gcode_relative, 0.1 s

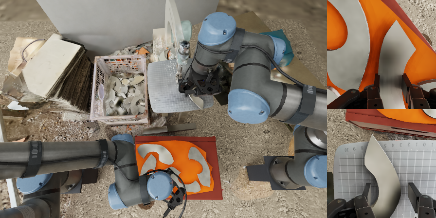R 302 -60 409, 0 0 -100, -13 99 0, 54. L -33 76 155, 0 0 -100, -75 66 0, 31. Camera -9 68 967, 40 -1 -92, -1 -100 0

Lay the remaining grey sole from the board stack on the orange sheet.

T1 G91 G1 X0.0 Y0.0 Z0.0 A0.0 B0.0 C-0.2 S13.3
T2 G91 G1 X0.4 Y0.0 Z-0.5 A0.3 B0.0 C0.3 S44.9
